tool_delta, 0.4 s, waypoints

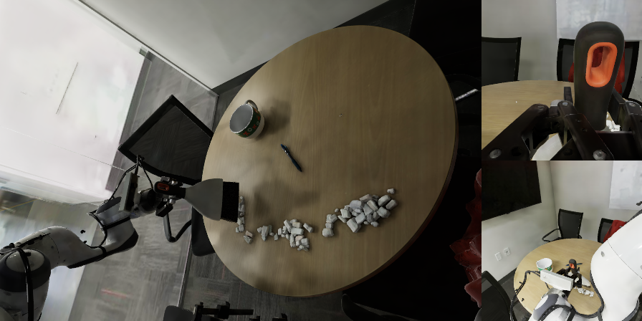R -754 521 387, 100 0 -5, -5 3 -100, 39. Camera 757, -59 64 48, 73 68 0

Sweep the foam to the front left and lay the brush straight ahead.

R507500504501501497461
